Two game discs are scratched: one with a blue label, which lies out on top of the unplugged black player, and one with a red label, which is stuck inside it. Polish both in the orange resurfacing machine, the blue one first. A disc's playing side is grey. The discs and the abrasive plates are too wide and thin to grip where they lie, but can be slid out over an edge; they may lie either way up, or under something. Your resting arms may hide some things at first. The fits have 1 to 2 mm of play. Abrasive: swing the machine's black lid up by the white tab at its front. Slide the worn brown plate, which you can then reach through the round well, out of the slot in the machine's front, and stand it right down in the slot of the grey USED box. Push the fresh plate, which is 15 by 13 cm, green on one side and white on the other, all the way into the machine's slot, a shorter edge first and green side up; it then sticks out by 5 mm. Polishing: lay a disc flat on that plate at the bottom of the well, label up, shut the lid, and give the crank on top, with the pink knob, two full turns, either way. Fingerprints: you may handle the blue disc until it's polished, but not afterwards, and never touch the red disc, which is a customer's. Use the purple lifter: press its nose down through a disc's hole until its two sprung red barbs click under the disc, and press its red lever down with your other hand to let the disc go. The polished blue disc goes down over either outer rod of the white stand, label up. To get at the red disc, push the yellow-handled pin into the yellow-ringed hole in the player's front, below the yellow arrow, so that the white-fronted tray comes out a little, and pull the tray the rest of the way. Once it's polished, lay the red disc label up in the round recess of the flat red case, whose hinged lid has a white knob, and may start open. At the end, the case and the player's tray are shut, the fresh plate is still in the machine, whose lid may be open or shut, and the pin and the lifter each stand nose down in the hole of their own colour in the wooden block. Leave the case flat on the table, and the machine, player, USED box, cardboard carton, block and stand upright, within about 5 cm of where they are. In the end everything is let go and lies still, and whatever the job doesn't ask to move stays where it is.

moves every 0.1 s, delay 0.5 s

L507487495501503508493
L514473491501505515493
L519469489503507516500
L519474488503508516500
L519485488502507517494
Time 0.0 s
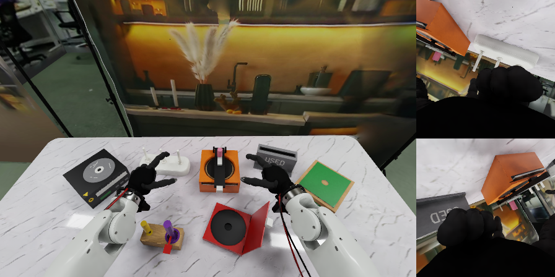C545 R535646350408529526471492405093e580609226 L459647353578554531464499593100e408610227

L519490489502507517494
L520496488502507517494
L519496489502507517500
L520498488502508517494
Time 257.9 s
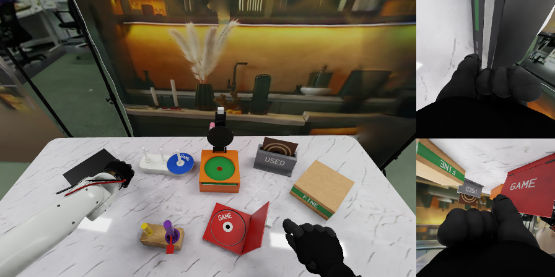C545 R551637299438567541477534409000e617560216 L413659351474597497488500599000e386591244

L503497497
L501499498
hold
hold
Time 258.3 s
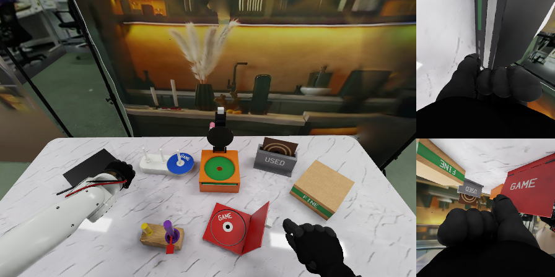C545 R550637299438567541477534409000e617560216 L415657349474597497488500599000e385591243

hold
R488496505 L497485501501500495500
R477493509 L495470502502499491500
R471488513 L492462504503498490500
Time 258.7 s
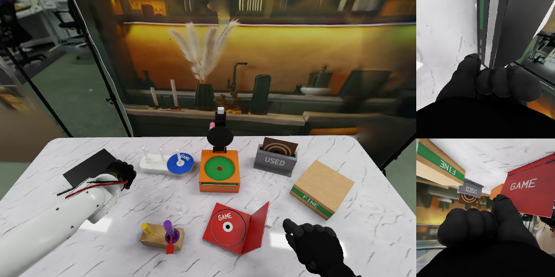C545 R550637299438567541477534409000e617562215 L416657348474597497488500599000e384590242

R481491509 L496476502502499494500
R481491509 L495476502502499494500
R476491510 L497470501502499490500
R472490512 L492462504504499490500
R482492508e490518493 L495476503503499495500
R481494509e487521491 L495477502502499495500
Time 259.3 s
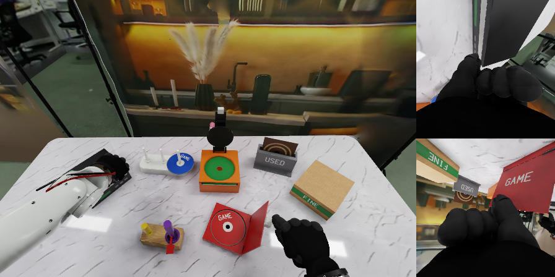C545 R542635302438567540477534409000e615567214 L413645349486599499486499599000e380585240

R477498510 L496471501502499490500
R472497512 L491462503503499490500
R482497509 L494477502502499495500
R480501510e481524497 L491483494502499496500
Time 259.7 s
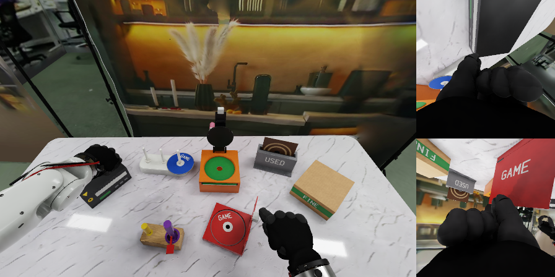C545 R533632305438567540478534409000e611575214 L412634350498600503484497599000e376579237

R472507512e472533497 L489482485501499494500
R473506511 L485483486501499497500
R474509511 L485493479500500500514
R472513512 L483500470499501502507
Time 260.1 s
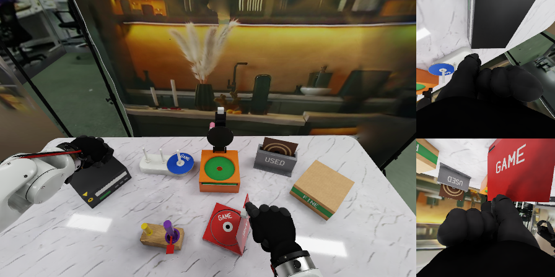C545 R525631309438567540477534409000e605585212 L410623351510599505482497598000e372571234

R475514511 L485503470
R476517510e471521501 L488504475498499504520
R476522510e468521500 L491503478498500508522
R481521509 L496502481499501507510
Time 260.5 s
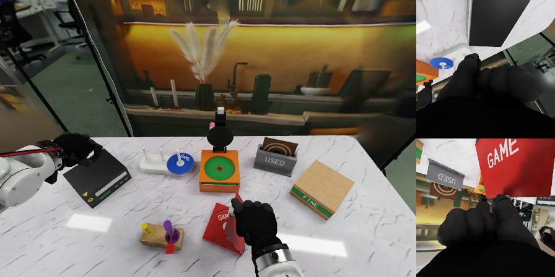C545 R514635313438567541477534409000e596596213 L405616345516598507481496598002e370564227

R483523508 L496503481498501508524
R482527508 L496504479497502510524
R486525506 L498503483498502508511
R490520504 L497503481498501509525
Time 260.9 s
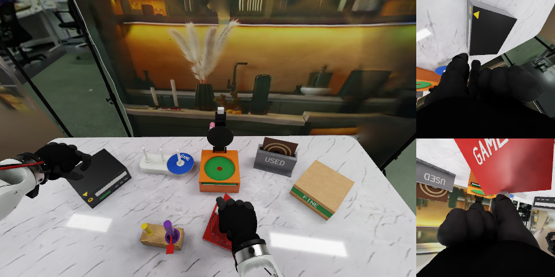C545 R504642317438567541477534409000e585604215 L400618334508600504483497598023e371566216

R492519504 L494504476497501512524
R493518503 L496505473496502512533
R496514502 L496505476497502511524
R497508502 L498503483498501507510
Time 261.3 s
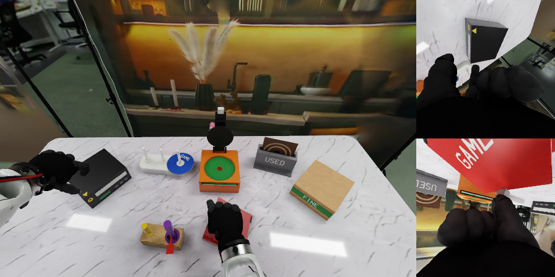C545 R498652319438567541477534409000e576609216 L398619326495600502485497599046e373567210

R498503501 L500502491
L500501498
R500495500
R500490500
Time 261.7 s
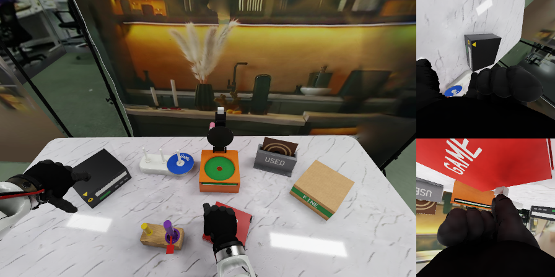C545 R496659320438567541477534409000e572611218 L396620317476597498488499599091e375566204

R499487500
R499489500e500499496
R499492499e499499495
R500493500
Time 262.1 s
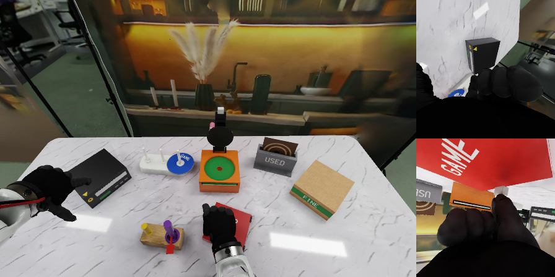C545 R495659321438567541477534409000e572612218 L396620315474597497488500599092e376566202

R500492500
R500491500
R501494500
R500497500
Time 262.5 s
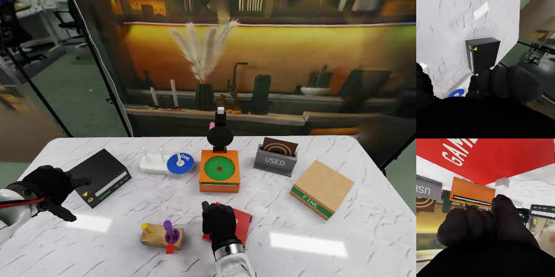C545 R495655321438567541477534409000e572611217 L396621315474597497488500599092e376566202

hold
hold
hold
R515487512497500506500
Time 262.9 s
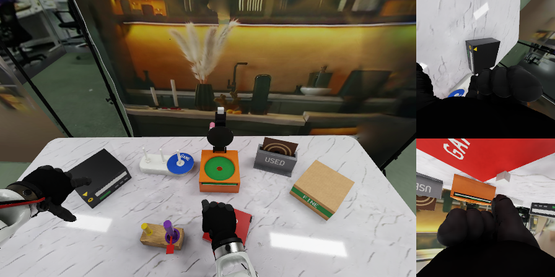C545 R495652321437567541477534409000e573611217 L395621315474597497488500599092e376566202

R530475524494500511500
R537471528497501509500
R533475523498501508500
R529481519497500507500
R533486514499500504500
R536490509500501502500
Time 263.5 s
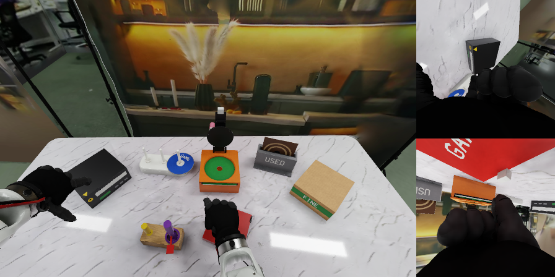C545 R500649324432563536475526407000e577609217 L395621315474597497488500599092e376566202

R536494506499501501500
R536495502500500500514e524483497
R537494499501500498507e525480496
R529496498
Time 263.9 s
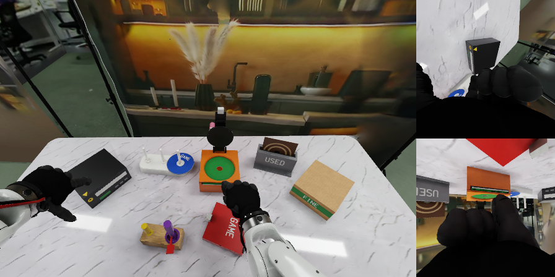C545 R512641332425557534473520406000e585605218 L395621315474597497488500599092e376566202

R524492494502500497520
R524487490503500495521
R522484486504500493532
R519483485504500493525
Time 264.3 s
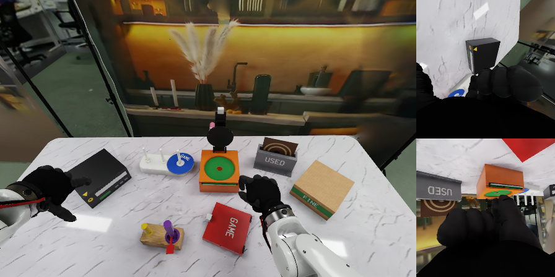C545 R527639333425557534472519406006e593599217 L395621315474597497488500599092e376566202

R517483484503500494534
R518482485503500493524
R518482485504500493532e518467493
R518483484504499493524
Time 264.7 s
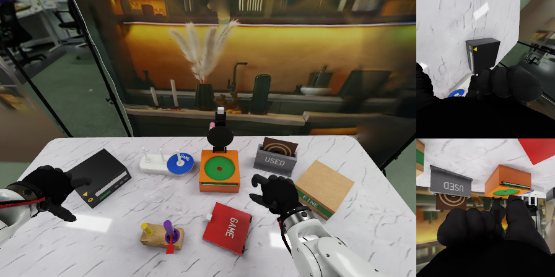C545 R537634330429561536473525407035e600591213 L395621315474597497488500599092e376566202

R509492489501499496511
R503498496
hold
hold
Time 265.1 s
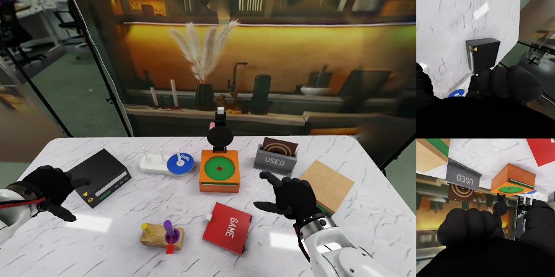C545 R544626324436565540475532409081e606581209 L395621315474597497488500599092e376566202

hold
hold
hold
hold
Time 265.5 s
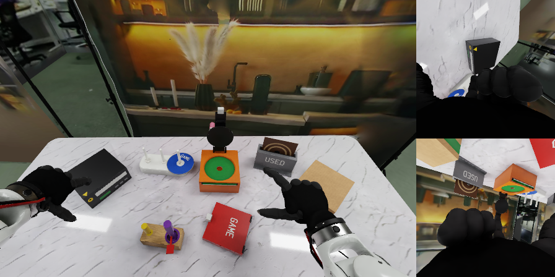C545 R547624321438567541477534409091e610575208 L395621315474597497488500599092e376566202

hold
hold
hold
hold
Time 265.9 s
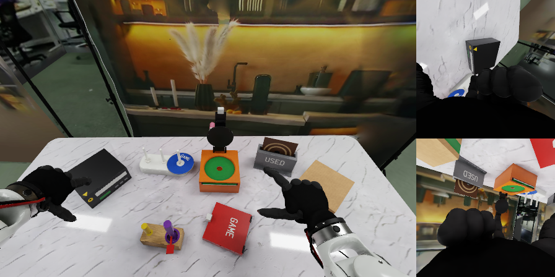C545 R547624321438567541477534409091e610574208 L395621315474597497488500599092e376566202

hold
hold
hold
hold
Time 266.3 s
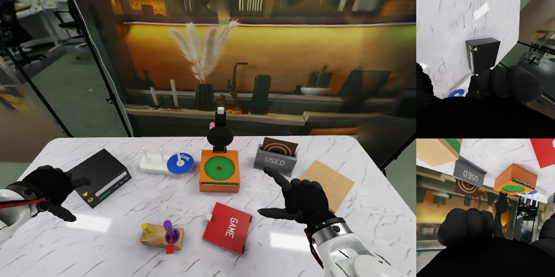C545 R547624321438567541477534409091e610574208 L395621315474597497488500599092e376566202

done
